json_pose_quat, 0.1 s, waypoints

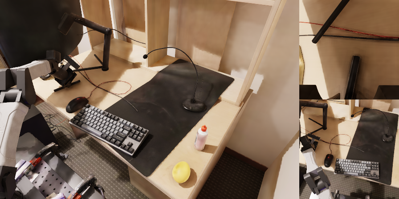R 491 427 20, 58 32 -75, 0 -92 -40, 31. Camera 78 -477 628, 62 45 -65, 58 -81 -1
{"arm": {"position": [0.491, 0.427, 0.020], "rotation": [0.193, -0.933, 0.063, -0.298], "gripper": 0.031}}

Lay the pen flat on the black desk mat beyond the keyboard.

{"arm": {"position": [0.489, 0.426, 0.019], "rotation": [0.191, -0.934, 0.064, -0.295], "gripper": 0.032}}
